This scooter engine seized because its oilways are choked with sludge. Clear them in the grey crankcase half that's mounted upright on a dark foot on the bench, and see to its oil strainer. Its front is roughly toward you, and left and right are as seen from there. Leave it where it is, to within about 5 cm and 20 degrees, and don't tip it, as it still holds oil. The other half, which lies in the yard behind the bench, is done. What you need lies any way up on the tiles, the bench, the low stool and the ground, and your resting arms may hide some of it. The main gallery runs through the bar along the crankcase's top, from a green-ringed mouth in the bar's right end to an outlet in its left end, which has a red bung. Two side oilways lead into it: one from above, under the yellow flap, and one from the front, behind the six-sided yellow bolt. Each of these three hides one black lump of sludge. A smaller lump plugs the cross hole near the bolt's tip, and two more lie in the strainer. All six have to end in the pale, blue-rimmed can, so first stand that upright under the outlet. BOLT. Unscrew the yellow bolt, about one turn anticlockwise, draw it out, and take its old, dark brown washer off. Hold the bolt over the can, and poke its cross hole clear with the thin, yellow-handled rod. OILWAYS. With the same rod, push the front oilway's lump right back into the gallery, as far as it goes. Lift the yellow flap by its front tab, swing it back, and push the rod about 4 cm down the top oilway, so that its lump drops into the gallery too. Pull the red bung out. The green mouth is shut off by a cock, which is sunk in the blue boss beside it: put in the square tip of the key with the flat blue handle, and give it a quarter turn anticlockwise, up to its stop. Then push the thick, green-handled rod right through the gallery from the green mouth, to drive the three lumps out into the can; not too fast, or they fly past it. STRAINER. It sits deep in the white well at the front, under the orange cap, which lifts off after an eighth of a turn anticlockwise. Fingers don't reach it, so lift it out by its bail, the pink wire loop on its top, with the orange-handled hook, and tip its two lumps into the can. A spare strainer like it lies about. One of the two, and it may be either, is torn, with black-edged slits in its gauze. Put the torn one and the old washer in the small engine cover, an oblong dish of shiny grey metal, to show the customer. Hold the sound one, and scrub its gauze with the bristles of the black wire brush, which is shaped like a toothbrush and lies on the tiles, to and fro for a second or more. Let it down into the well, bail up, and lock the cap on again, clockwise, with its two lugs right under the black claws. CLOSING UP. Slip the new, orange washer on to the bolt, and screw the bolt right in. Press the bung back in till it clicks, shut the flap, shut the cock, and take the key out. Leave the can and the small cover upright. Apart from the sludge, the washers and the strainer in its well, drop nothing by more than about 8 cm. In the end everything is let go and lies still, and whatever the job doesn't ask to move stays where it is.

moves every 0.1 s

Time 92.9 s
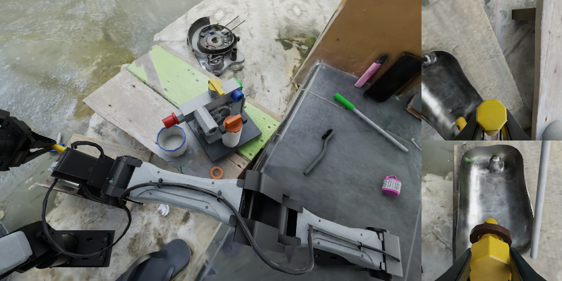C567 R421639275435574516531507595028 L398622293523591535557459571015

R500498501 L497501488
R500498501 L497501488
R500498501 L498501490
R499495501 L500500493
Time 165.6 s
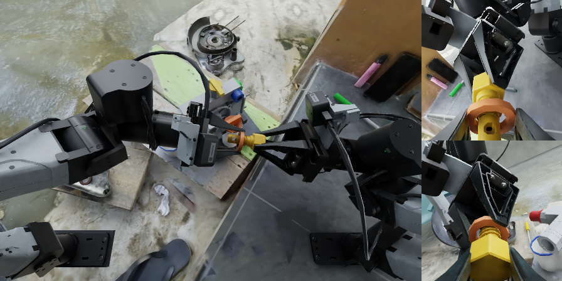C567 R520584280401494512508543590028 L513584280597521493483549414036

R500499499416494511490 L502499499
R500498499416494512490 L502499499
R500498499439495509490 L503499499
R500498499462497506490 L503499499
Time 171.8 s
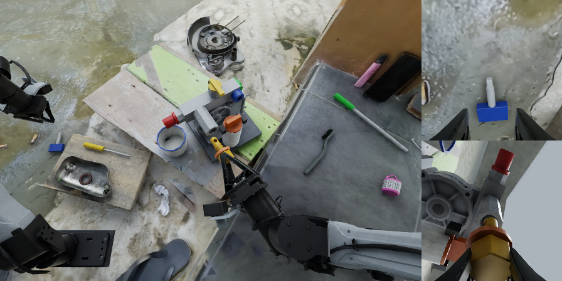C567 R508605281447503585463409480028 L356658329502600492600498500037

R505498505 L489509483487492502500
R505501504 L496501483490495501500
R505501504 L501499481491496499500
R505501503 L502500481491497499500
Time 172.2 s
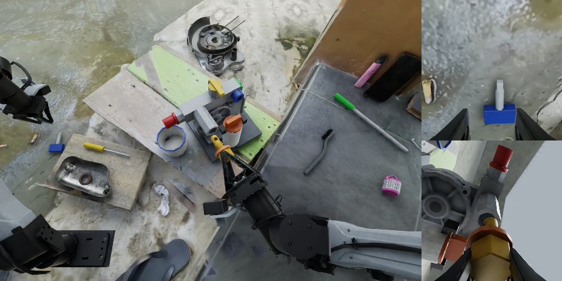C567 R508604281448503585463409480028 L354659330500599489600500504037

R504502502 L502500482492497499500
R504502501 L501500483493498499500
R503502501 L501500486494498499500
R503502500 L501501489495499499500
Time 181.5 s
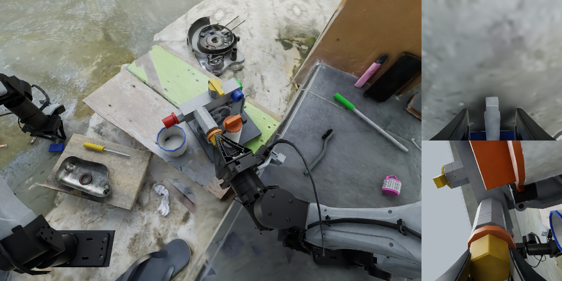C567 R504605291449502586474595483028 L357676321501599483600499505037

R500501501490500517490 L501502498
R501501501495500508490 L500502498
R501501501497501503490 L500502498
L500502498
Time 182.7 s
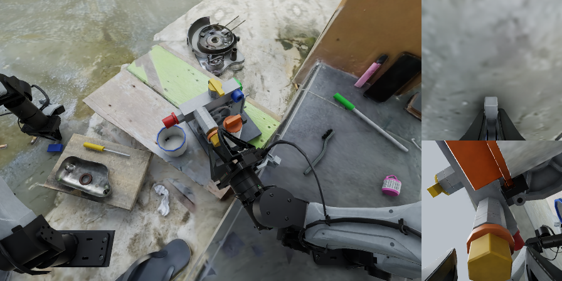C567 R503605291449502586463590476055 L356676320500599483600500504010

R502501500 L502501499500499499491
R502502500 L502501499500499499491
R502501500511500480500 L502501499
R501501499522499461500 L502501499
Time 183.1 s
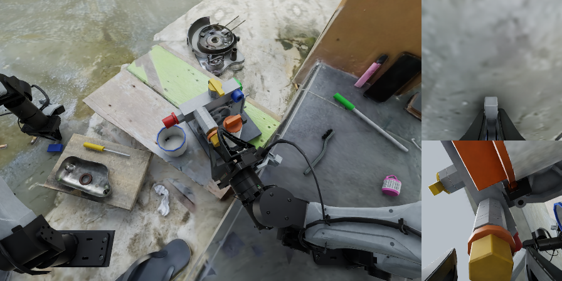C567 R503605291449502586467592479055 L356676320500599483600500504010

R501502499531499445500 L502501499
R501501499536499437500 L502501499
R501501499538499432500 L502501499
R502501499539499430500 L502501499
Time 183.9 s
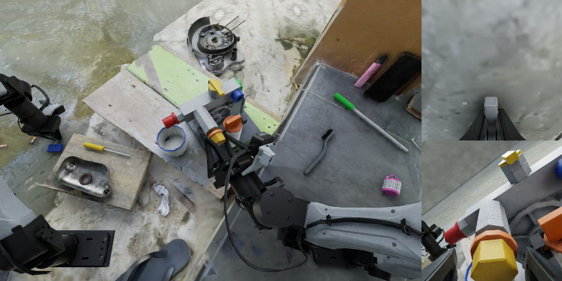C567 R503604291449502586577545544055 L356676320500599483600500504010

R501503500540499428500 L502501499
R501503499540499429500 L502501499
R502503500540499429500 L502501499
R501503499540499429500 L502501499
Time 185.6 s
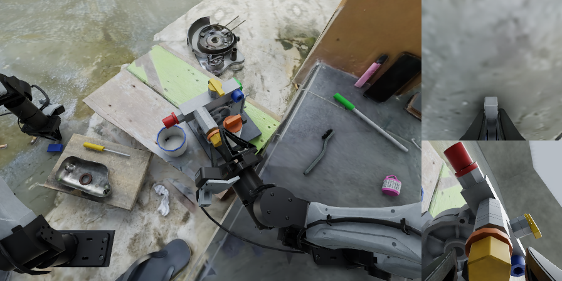C567 R504605291450502586534409523055 L356676320500599483600500504010

R500501500499500501460 L502501499
R500501500500500501460 L502501499
R500501500500500501464 L502501499
R500500500500500501473 L502501499
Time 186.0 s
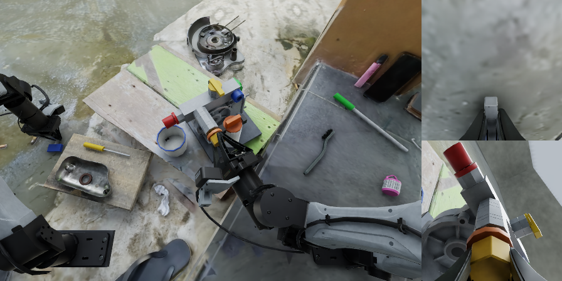C567 R504605291450502586535409523028 L356676320500599483600500504010

R500500500500500500473 L502501499
R500500500500500500473 L502501499
L502501499
L502501499
L502501499
L502501499
L502501499
L502501499
L502501499
L502501499
R500500500490500517490 L502501499
R500500500480500535490 L502501499
R500500500472500549490 L502501499
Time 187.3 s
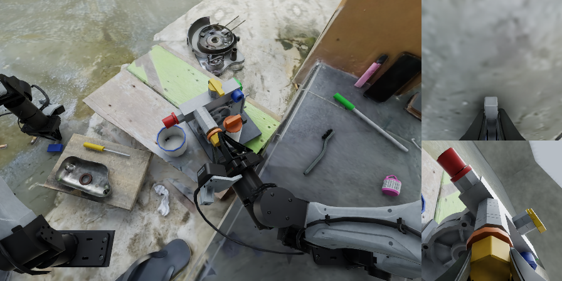C567 R504605291450502586551420531028 L356676320500599483600500504010

R499500500468500556490 L502501499
R499500501466500560490 L502501499
R499500501465500561490 L502501499
R499500501464500562490 L502501499
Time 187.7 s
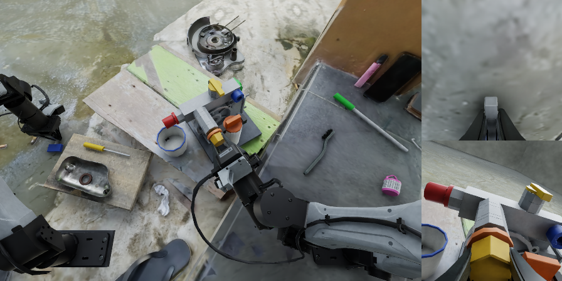C567 R504605291449502586583472549028 L356676320500599483600500504010

R499500501464500563490 L502501499
R499500501464500563490 L502501499
R499500501464501563490 L502501499
R500500501463501563490 L502501499
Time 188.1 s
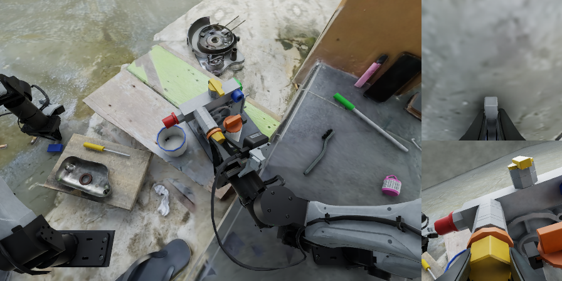C567 R503605292449502586582532548028 L356676320500599483600500504010

R500500502463502563490 L503501499
R500500502463502563490 L502501499
R500500502464502562490 L502501499
R500500502464502562490 L502501499
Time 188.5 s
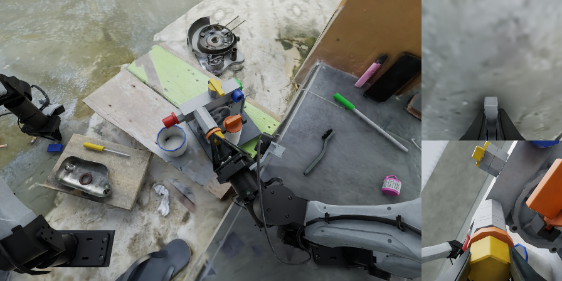C567 R503605292449502586538590521028 L356676320500599483600500504010

R501500502464502562490 L502501499
R501500502464502562490 L503501499
R500500502464502562490 L502501499
R501500501474502544490 L502501499
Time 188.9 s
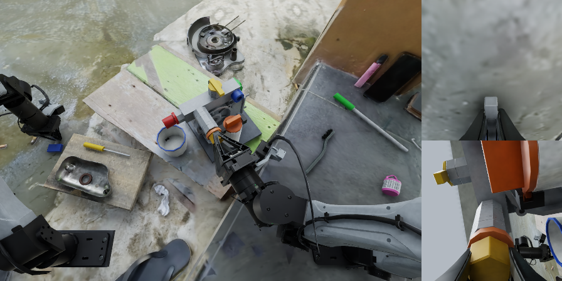C567 R503605292449502586481597487028 L356676320500599483600500504010

R501500501484501527490 L503501499
R501501501492501513490 L503501499
R501500501496501506490 L502501499
R501500501498501502490 L503501499
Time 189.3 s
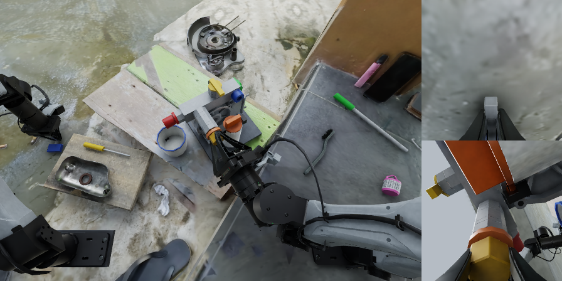C567 R503605292449502586465591477028 L356676320500599483600500504010

L503501499
L503501499
L503501499
R501500501501501498528 L504493496498500498491
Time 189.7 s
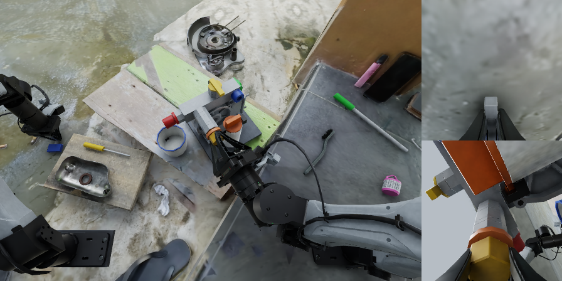C567 R503605292449502586463590476029 L356676320500599483600500504010

R501500501501501498528 L506485493497500498491
R501501501512501479524 L507463492497499497491
R500501501523501459500 L507441492497499497491
R500500500532500443500 L508416501503497498491
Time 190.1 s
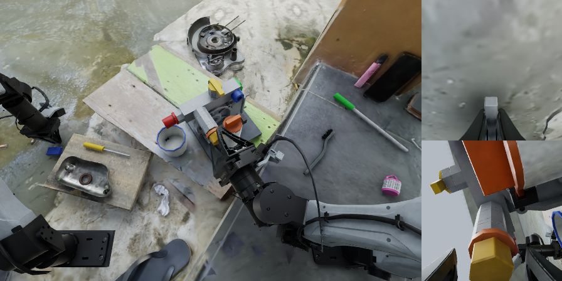C567 R504605292450502586481597487055 L359672316504597477600497505010

R499501500537500435500 L507397512511495500491
R499500500539499431500 L520396516522489500491
R499500500541499429500 L535405513528485499491
R499500500541499428500 L555422503532480495491
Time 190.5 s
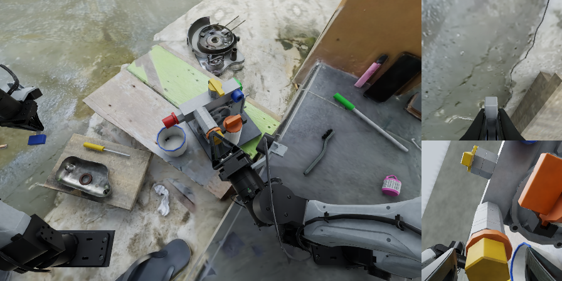C567 R504605293450502586542588522055 L364645316506600494599495514010

R499499500541499427500 L564434506537478494491
R499500499541499427500 L571440506539478491491
R499499500542499427500 L572441507539478489491
R499498500542499427500 L571440508538480484491
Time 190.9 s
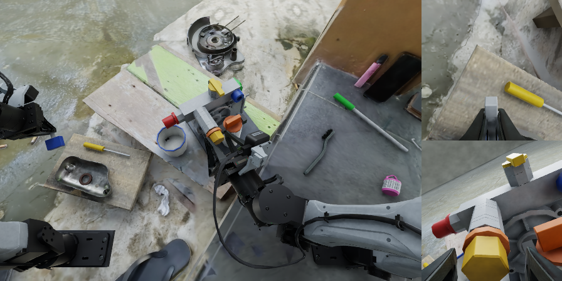C567 R504605292450503587581537546055 L385633309511598519594484529010

R499498500542499428500 L572440507537483480491
R499498500541499428500 L573439505535488475491
R499498500541499428500 L575439502533492472491
R499498500541499428500 L576437500531496468491
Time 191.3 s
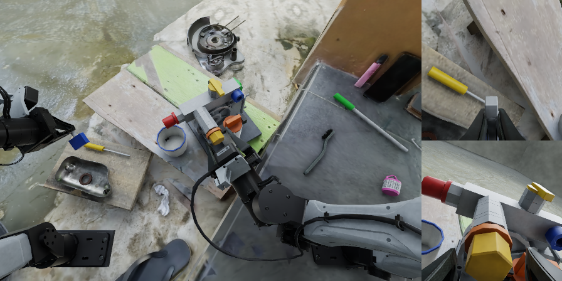C567 R504606292450503587575451545055 L411619304526582551583454531010

R499497500541499429500 L577436497529500465491
R498497499530499449500 L577433496526504463491
R498496499519499469500 L577431494524508462491
R498496499510499485500 L578427492522514461491
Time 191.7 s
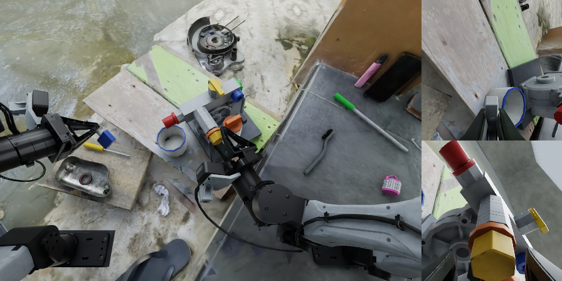C567 R504606292450503587541413527055 L432608299548561563567428519010

R498496499506499493500 L579424488520518460491
R498496499503499497500 L578421485518523459491
R498496499 L577418482517526458491
R498497499 L570426481513525461491
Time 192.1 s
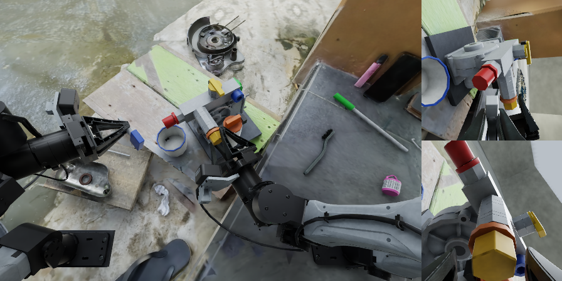C567 R504606292450503587534409523055 L459594293581529552534406499010

R498497499 L565433480510524464491
R498497499 L548446484508519472491
R498497499 L534452487508514478491
R498497499 L517454491511507483491
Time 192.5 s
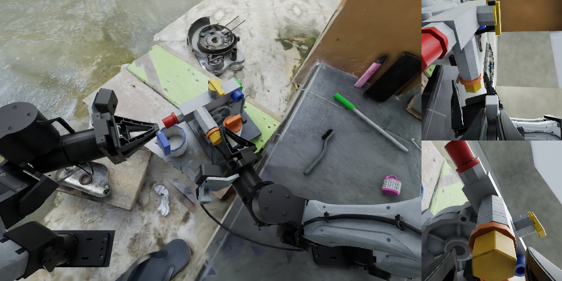C567 R504606292450503587534409523055 L474591290592513536514401501010

R498497500 L509456493512504487491
R499497500 L504463494511503490491
R499497500 L503469495510502492491
R499497500 L502471495510503493491
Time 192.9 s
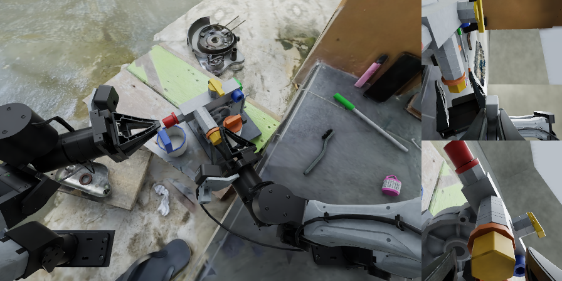C567 R504606292450503587534409523055 L475587290593508535509400499010

R499498500 L502473495510502494491
R499498500 L502476495509502495491
L501480496507502496491
L501485498505501497491
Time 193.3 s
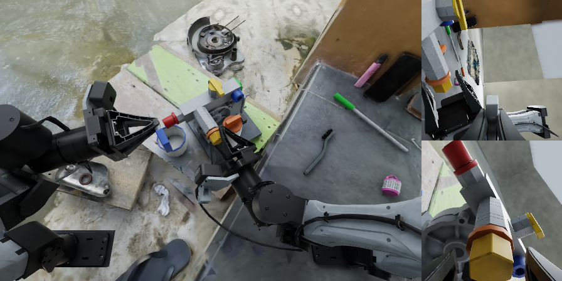C567 R503605292450503587535409523055 L476583289594502534505400493010

L501491500503500499491
L500494501
L500496501
L500497502
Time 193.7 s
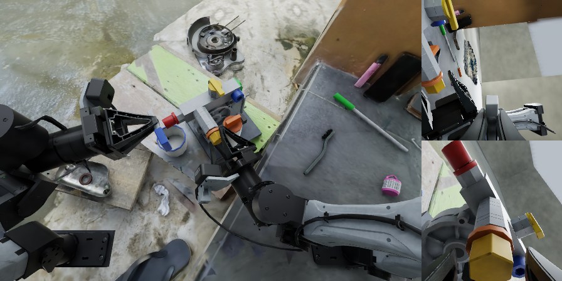C567 R503605292450503587535409523055 L476580288594500533503401490010

hold
L500502502
L500504501
L500504501
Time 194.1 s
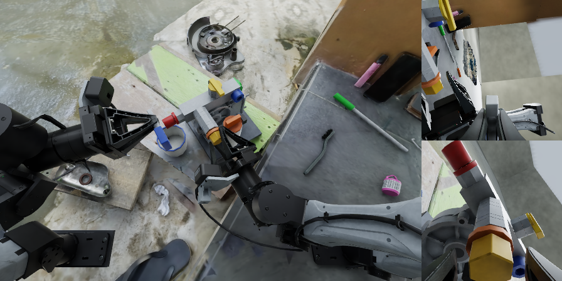C567 R503605292450503587535409523055 L476580289594500533503401490010

L500504501
L500503501
hold
hold
hold
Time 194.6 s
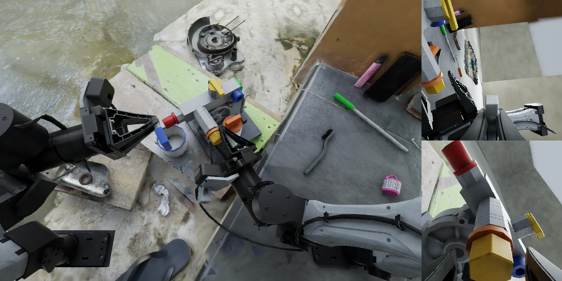C567 R503605292450503587535409523055 L476580289594500533504401490010

R500500500500500500460
R500500500500500500460
R500500500500500500464
R500500500500500500473
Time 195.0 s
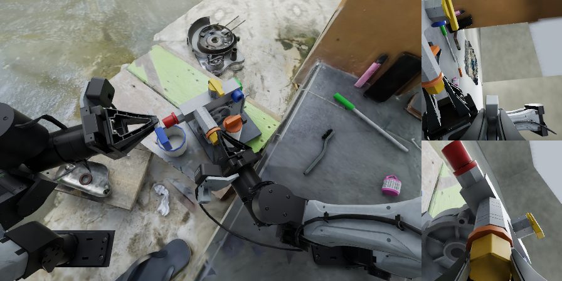C567 R503605292450503587536409523028 L476581289594500533504401490010

R500500500500500500473
R500500500500500500473
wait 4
R500500500491500516490
R500500500482500532490
R500500501475501545490
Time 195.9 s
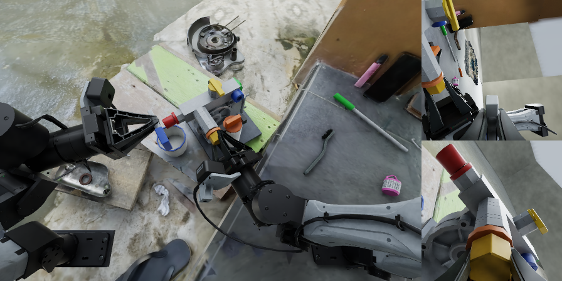C567 R503605292450503587549418531028 L476581289594501533504401491010

R500500501471501552490
R500500501469501555490
R500499501468501558490
R500499501467501559490
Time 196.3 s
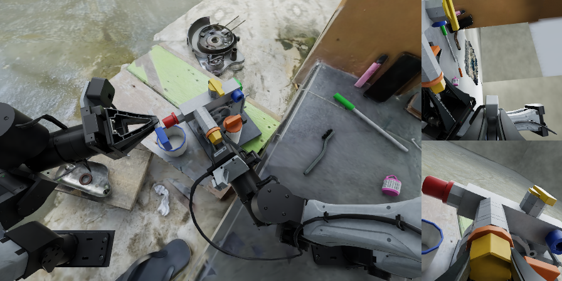C567 R503605292450503586580464548028 L476581289594501533504401491010

R500499501467501560490
R501499501467501560490
R501499502467501560490
R501499502467501559490
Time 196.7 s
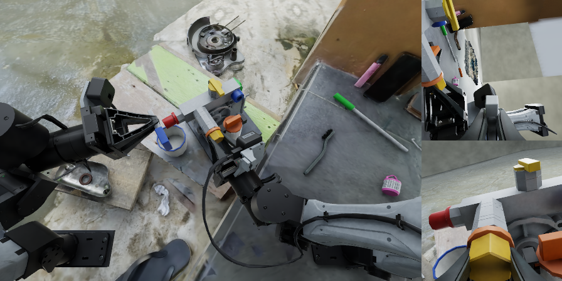C567 R503605293449503586585519549028 L476581289594501533504401491010

R501499502467502559490
R502499502473502549490
R502499502478502539490
R502500502483502531490
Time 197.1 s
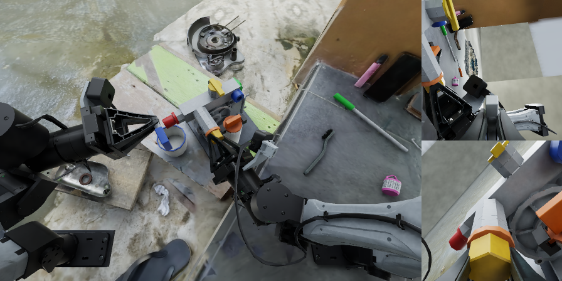C567 R502605293449503586560572534028 L476581289594501533504401491010

R503500502485502527490
R503500502487502524490
R503500502487502523490
R503500502488502523490
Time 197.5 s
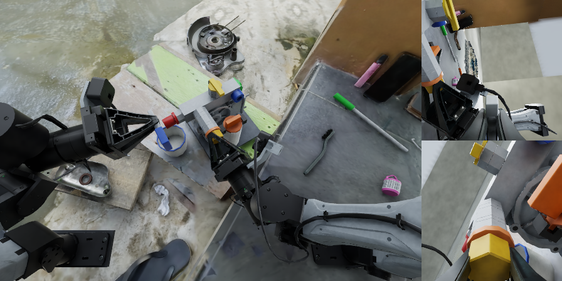C567 R502605293449503586544586524028 L476581289594501533504401491010

R503500502488502523490
R503500502487502523490
R503501502487502523490
R503500503487502524490
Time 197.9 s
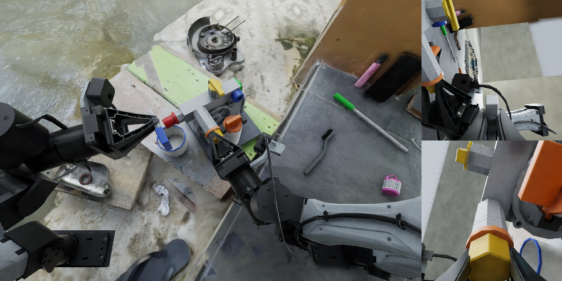C567 R502605293449503586526596513028 L476581289594501533504401491010

R500500500500500500490
R500500500500500500490
hold
hold
R500500500500500500529
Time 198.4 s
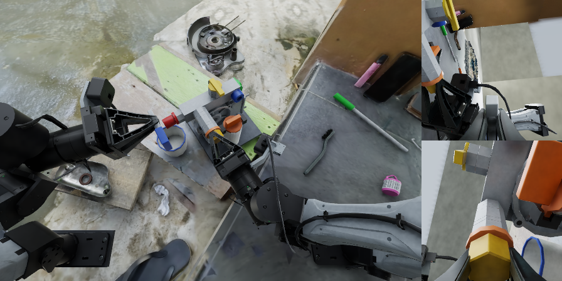C567 R502605293449503586524596511029 L476581289594501533504401491010

R500500500500500500529
R500500500500500499525
hold
hold
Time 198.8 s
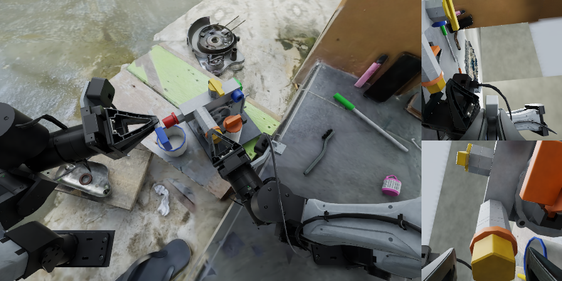C567 R502604293449502586523597511056 L476581289594501533504401491010

R500503500
R501504500
R500504500
R500504500
R501503500
R501502500
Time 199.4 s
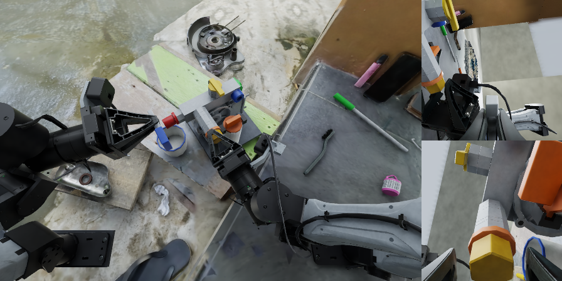C567 R502605293449503586524596511056 L476581289594501533504401491010

hold
hold
hold
hold
R504502496500501499500
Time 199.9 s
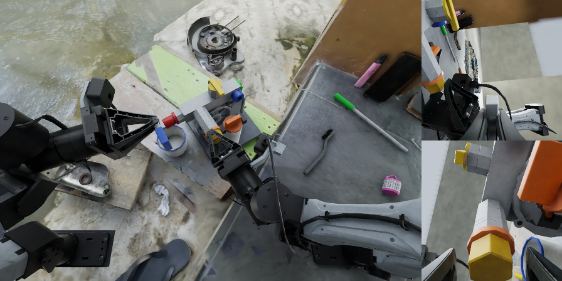C567 R502605293449503586525596511056 L476581289594501533504401491010

R507505492500501498500
R513509482500499490500
R520512476500497483500
R526509478500495475500
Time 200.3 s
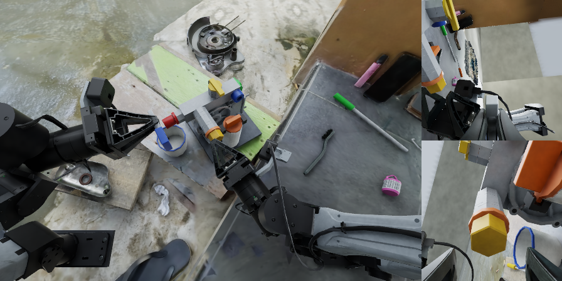C567 R505605286445507583532594513056 L476581289594501533504401491010

R529508484501493468500
R529508492502491462500
R527511495502488457500
R525514501502487455500
